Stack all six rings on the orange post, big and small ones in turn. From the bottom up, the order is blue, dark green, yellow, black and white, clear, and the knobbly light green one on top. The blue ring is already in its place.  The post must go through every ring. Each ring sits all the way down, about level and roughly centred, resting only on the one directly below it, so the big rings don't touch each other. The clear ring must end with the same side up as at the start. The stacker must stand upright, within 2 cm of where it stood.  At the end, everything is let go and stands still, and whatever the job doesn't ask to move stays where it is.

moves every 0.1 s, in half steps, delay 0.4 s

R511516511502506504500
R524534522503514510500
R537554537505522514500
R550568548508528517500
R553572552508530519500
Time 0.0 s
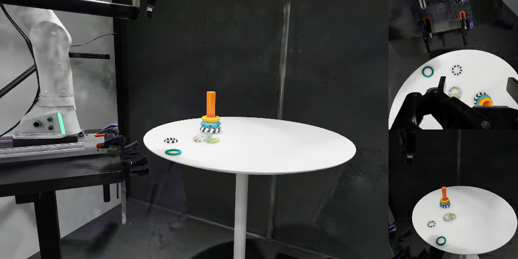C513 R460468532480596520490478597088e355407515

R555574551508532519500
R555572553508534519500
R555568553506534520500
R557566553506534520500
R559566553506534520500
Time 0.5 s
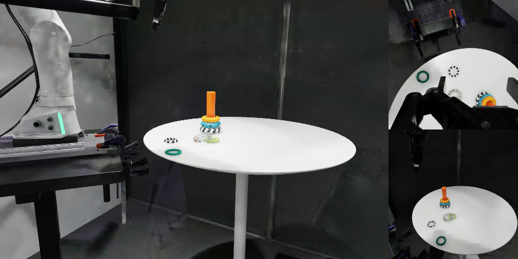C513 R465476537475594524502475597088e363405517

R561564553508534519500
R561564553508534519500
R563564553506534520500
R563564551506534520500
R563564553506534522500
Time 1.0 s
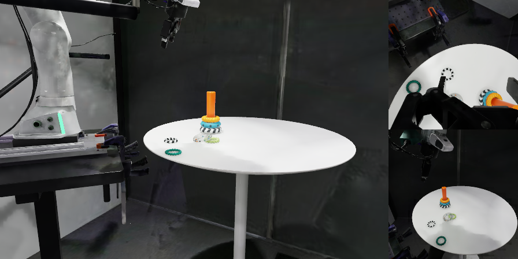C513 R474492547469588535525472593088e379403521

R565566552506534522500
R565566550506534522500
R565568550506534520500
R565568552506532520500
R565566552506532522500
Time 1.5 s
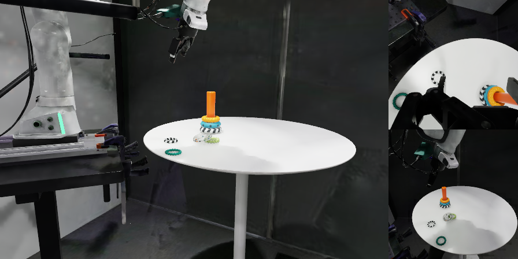C513 R484505556466583545546473585088e394405525

R565566552506532522500
R565568554506534522500
R565570554506534522500
R565570554506534522500
R565570552506534522500
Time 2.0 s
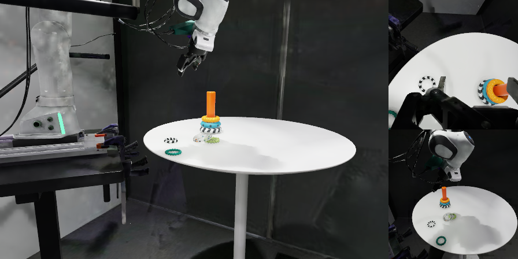C513 R493518565466576555564476573088e409410530

R565568552506532522500
R565568552506532522500
R567568552506534522500
R567568552506534522500
R565568550506532522500
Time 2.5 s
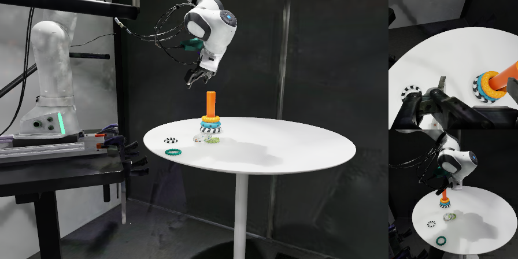C513 R503531574468569565579482558088e423418534

R560562545506530520500
R556554539506528518500
R549542532505524516500
R540528525505520512500
R536520521505516510500
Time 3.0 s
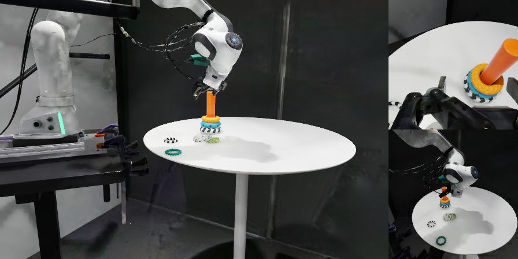C513 R512544584473564572590490542088e434428537

R532516517505516510500
R527514516505514508500
R525512514503514508500
R523512514503512508500
R521512514503512508500
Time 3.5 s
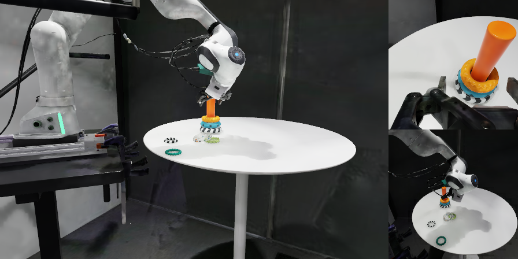C513 R518552589477560576595496532088e440435539

R521512514505512508500
R519510512505512506500
R517506509503510506500
R514502505502508504500
R512498505502506504500
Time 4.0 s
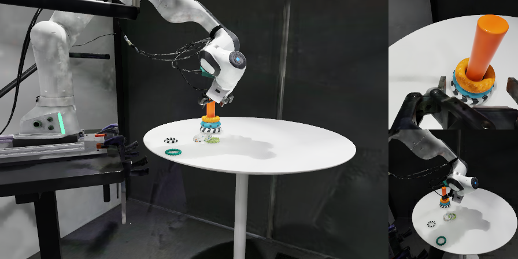C513 R520554591478559578596498528088e442438539

R512496505502506504500
R510496505502506504500
R508498503502506502500
R506500501
hold
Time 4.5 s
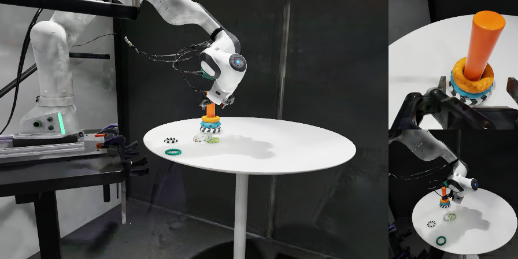C513 R521556592479558579597499526088e443439539

hold
hold
hold
hold
R499516506
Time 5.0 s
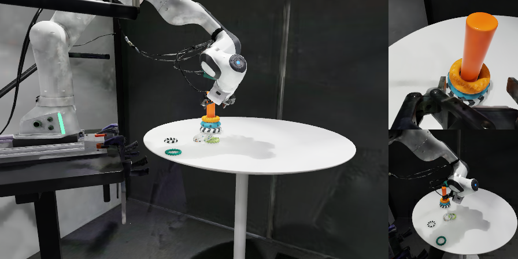C513 R523555592481557580597500523088e443440539

R497534514
R498556524
R497570530
R500560526
R500554524500496496500
R502544522499496494500
R502538520499496492500
R502532518501496494500
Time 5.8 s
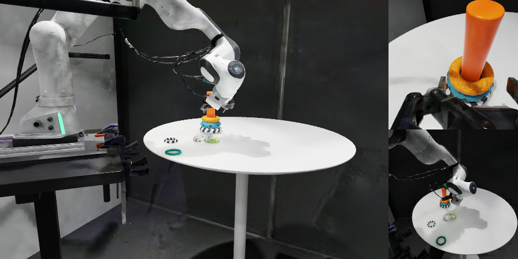C513 R522562595481557580598502522088e445443539

R498524518501494494500
R497516516499494494500
R495512516499496494500
R497508514499496494500
R493506515
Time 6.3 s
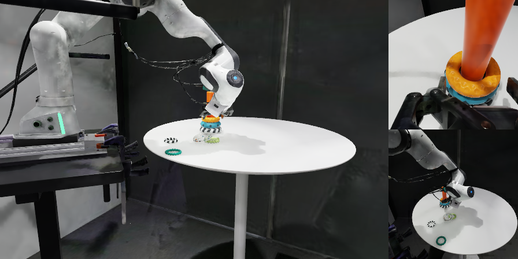C513 R522569599481557580598502522088e448448541

R493506515
R493506515500496498500
R493506509
R494506505
R496506502
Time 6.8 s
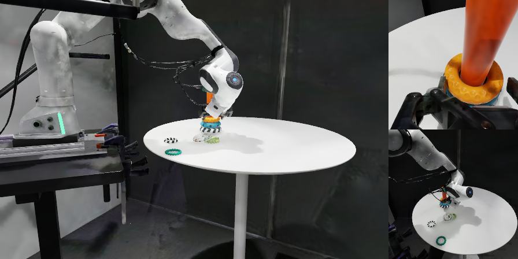C513 R522571602481557580598502522088e448449542

R498504502
R498504502
R498504500
R498504500
R498504498
R498504496
R498504496
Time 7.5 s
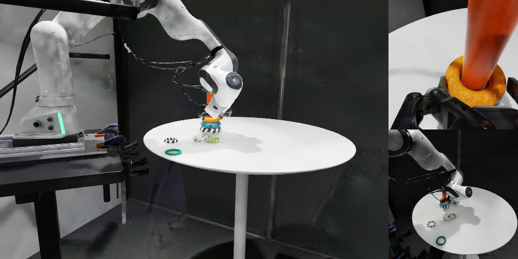C513 R521571604480557580597502523088e448449543

R498504496
hold
hold
R500496500
R500494502
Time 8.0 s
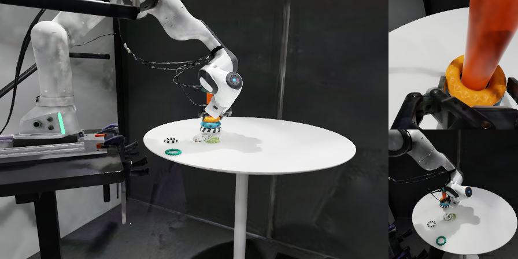C513 R521571604480557579597501524088e448450544

R500494502
R500494502500500500460
R500494500500500500460
R500496500500500500460
R498496500500500500460
R498496500500500500460
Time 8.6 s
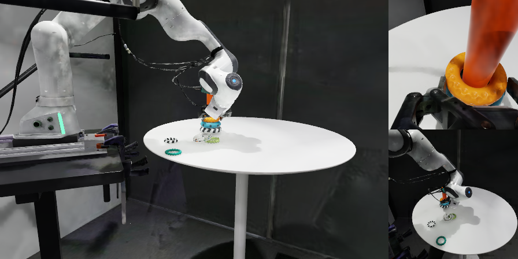C513 R521572603480557579597501524087e448450544

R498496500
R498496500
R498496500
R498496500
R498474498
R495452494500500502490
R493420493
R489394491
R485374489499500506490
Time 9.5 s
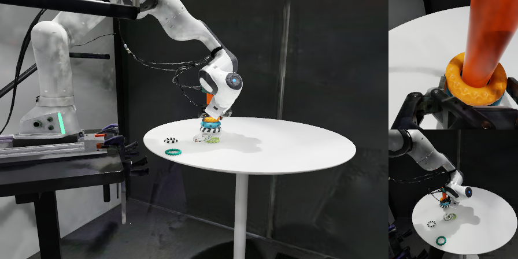C513 R521572604480557579597500524087e448449544

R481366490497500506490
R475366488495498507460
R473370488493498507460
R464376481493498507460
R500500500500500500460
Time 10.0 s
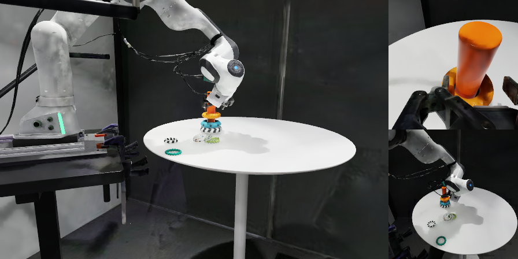C513 R524556604482556581597498523074e444442542

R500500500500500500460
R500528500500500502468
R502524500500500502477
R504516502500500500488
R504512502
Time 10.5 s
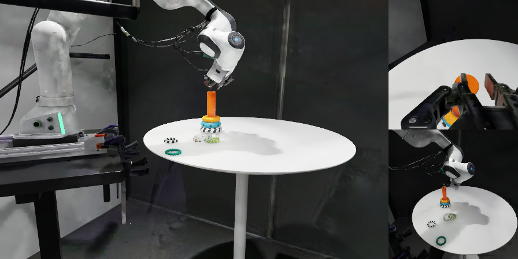C513 R523534604482556581597497523027e435430540

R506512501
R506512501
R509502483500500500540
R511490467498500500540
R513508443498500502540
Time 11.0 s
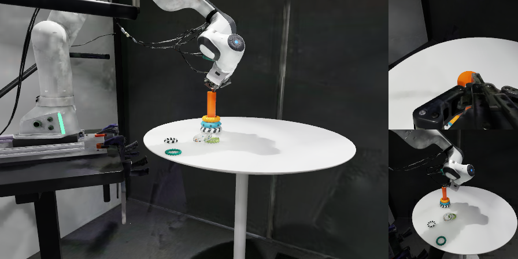C513 R523536604482556581597498523000e436431540

R511528425496498504540
R506536427496496504540
R500556450496494504540
R498566474496494504540
R495568490496492504537
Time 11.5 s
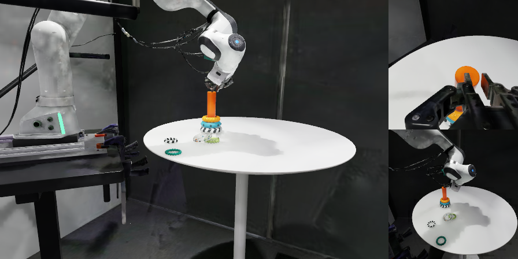C513 R525537601483556581598498522026e437431540

R496562498496494502528
R500548500498494500518
R504538502498496500508
R506530501
R508526501
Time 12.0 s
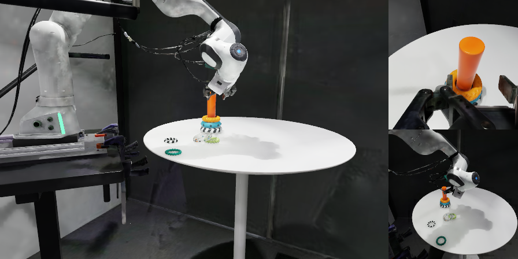C513 R525546593482557581598500522074e440435538

R508524501
R508524501
R508524501
R508524501
R510518501
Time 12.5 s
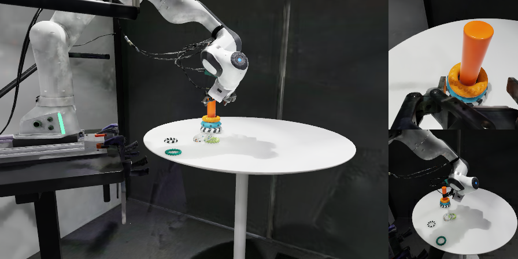C513 R524553593480557580597501523088e443439538

R510512501
R510506501
R510504501
R510502501
R508502501
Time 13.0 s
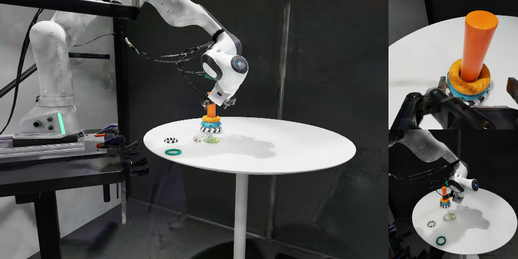C513 R524556593480557580597501524088e444441539

R506502499
R504502500
hold
hold
hold
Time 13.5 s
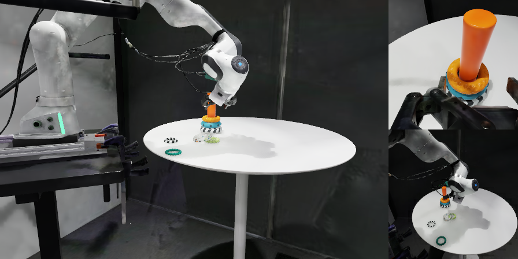C513 R524557594480557579597500524088e445442539

hold
hold
hold
hold
R497522510
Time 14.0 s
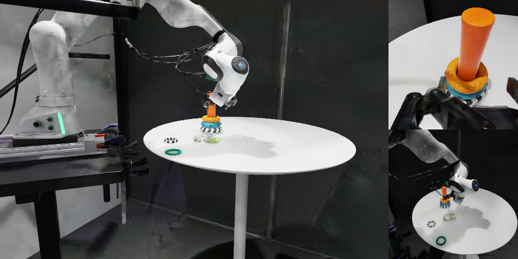C513 R525557593481557580597500523088e445442539

R494542519
R492560527
R493568529500500498500
R494564525
R498550520
R498534520
R498522520
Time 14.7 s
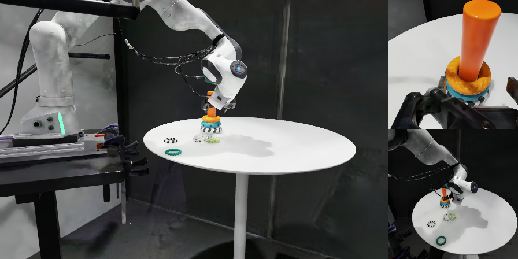C513 R524562596481557580597501523088e446444539

R498514520
R496512520
R497510514
R495510514
R495508516
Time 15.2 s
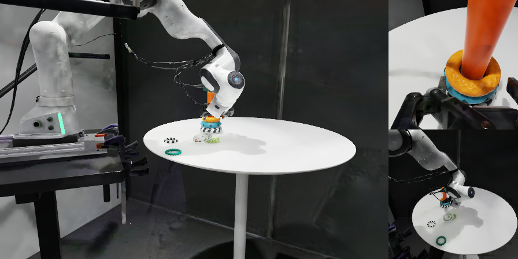C513 R523570599481557580597500523088e448449541

R493506517
R495506512
R495506509
R496506504
R496506502
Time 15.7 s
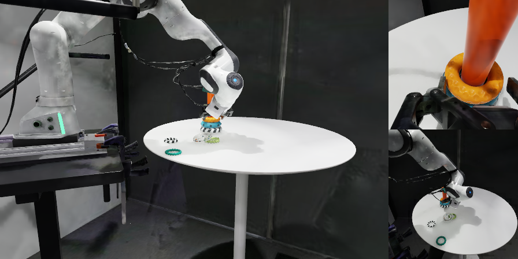C513 R522571603481557580597500523088e448450542

R498504500
R498504500
R496504500
R496504500
R496504498
R498502496
R498500496
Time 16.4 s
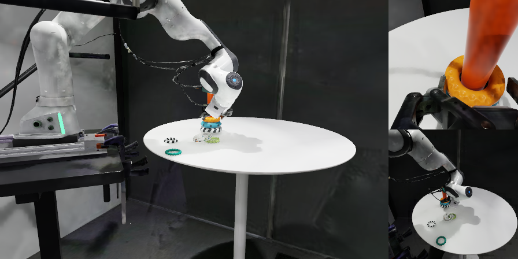C513 R522571604481557580597500523088e448450543

R498498496
hold
hold
hold
hold
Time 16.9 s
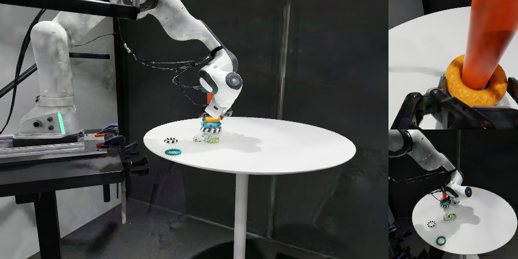C513 R522572604481558580597499523088e448450543

R498496500500500502460
R498496500500500502460
R498496500500500502460
R498496500500500502460
R498496500500500502460
hold
